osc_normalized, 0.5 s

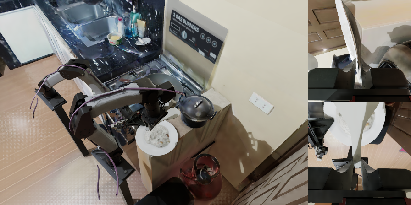R 190 -376 170, 17 -2 -99, -11 -99 0, 18. L 249 -274 5, -7 -93 -37, 3 37 -93, 11. Camera -155 -727 926, 47 44 -77, 69 -73 0

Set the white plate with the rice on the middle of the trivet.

[0.000, 0.000, 0.000, 0.000, 0.000, 0.000, 1.00, 0.003, -0.005, 0.010, 0.002, -0.009, 0.000, 1.00]
